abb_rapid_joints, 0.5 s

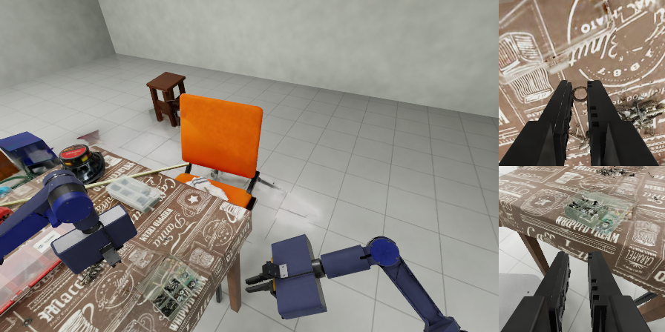R joints -38 76 64 -97 75 75 -62, 522 -13 107, -2 88 -47, 100 2 -1, 11. L joints 3 71 -40 -84 -51 109 87, 604 346 60, -1 0 -100, -74 68 1, 8. Base. Camera 290 -2 657, 76 -1 -65, 0 -100 1
T_ROB_R: MoveAbsJ [-37.9,76.4,63.9,-96.6,74.9,75.3,-61.7], vmax, fine, tool0;
T_ROB_R: g_MoveTo 10.6;
T_ROB_L: MoveAbsJ [3.0,71.2,-40.5,-84.4,-50.5,108.5,86.5], vmax, fine, tool0;
T_ROB_L: g_MoveTo 8.4;
Set_base [0.0,0.0,0.0];

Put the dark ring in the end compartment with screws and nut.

T_ROB_R: g_MoveTo 9.8;
T_ROB_L: MoveAbsJ [0.0,83.1,-31.9,-84.3,-51.1,109.3,95.2], vmax, fine, tool0;
T_ROB_L: g_MoveTo 1.1;
Set_base [0.0,0.3,0.0];
